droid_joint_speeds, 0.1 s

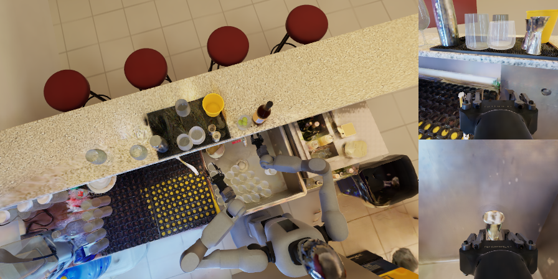R joints 7 74 -94 73 114 23 50, 700 -104 226, 86 -8 -50, -9 -100 0, 34. L joints -37 -12 76 -136 -113 3 -75, 528 315 582, 89 25 -38, 26 -97 -1, 49. Camera 449 338 1949, 17 -5 -98, -29 -96 0

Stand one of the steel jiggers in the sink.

[-0.17, -0.02, 0.18, -0.12, -0.21, -0.09, -0.02, 1.00, -0.11, 0.00, -0.09, 0.03, -0.21, 0.21, 0.07, 0.51]
